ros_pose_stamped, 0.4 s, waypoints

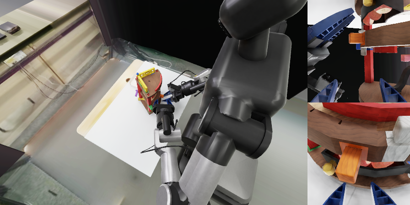R 299 -77 51, 70 39 -60, 48 -88 0, 31. L 275 9 171, 46 -80 -39, 87 50 1, 54. Camera 104 436 910, 24 -45 -86, -88 -47 0
right_pose: {position: {x: 0.2990, y: -0.0772, z: 0.0514}, orientation: {x: -0.865, y: -0.224, z: -0.435, w: 0.110}}
right_gripper: {position: 0.0311}
left_pose: {position: {x: 0.2748, y: 0.0088, z: 0.1705}, orientation: {x: 0.419, y: 0.722, z: -0.273, w: 0.477}}
left_gripper: {position: 0.0543}

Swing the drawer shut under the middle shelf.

right_pose: {position: {x: 0.2846, y: -0.0829, z: 0.0554}, orientation: {x: -0.865, y: -0.226, z: -0.434, w: 0.113}}
right_gripper: {position: 0.0400}
left_pose: {position: {x: 0.2746, y: 0.0079, z: 0.1702}, orientation: {x: 0.419, y: 0.722, z: -0.274, w: 0.478}}
left_gripper: {position: 0.0548}
